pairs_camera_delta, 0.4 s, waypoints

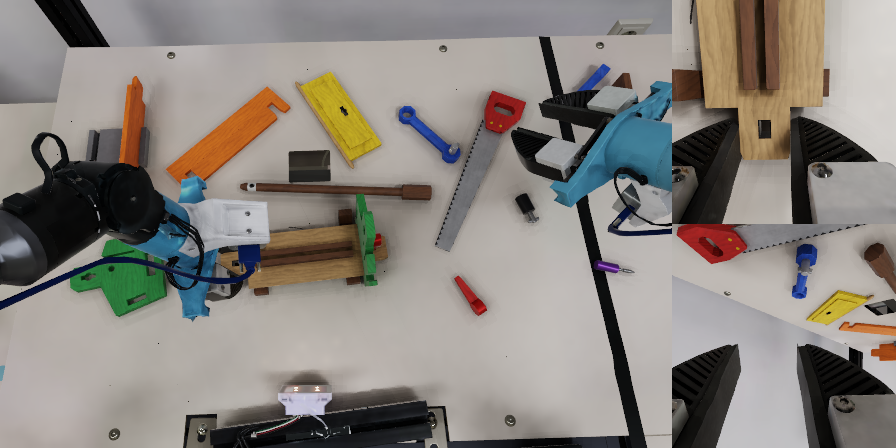R 234 -117 545, -48 -38 79, -73 68 -11, 40. L -138 54 619, 25 31 92, 12 93 -35, 32. Camera 619, 0 -34 -94

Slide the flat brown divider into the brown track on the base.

R: position x=+124 y=-16 z=+26 rotation rx=-1.3 ry=+6.4 rz=+30.4 grip=+1 | L: grip=-32
